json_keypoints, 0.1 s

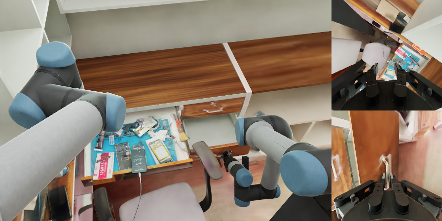R 495 -397 57, 77 -18 -61, -59 17 -79, 10. L 420 264 760, 0 0 -100, 94 33 0, 42. Camera -119 229 1431, 59 -25 -77, -39 -92 0
{"right": {"points": [402.5, -375.8, 130.2, 503.8, -399.5, 68.6, 486.2, -394.6, 45.0]}, "left": {"points": [420.5, 264.2, 880.1, 449.5, 274.6, 760.1, 391.1, 254.0, 760.1]}}

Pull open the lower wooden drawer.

{"right": {"points": [388.0, -372.7, 131.3, 486.4, -395.4, 65.7, 474.3, -393.3, 49.9]}, "left": {"points": [430.6, 255.2, 872.3, 457.9, 270.4, 752.4, 403.5, 240.4, 752.3]}}
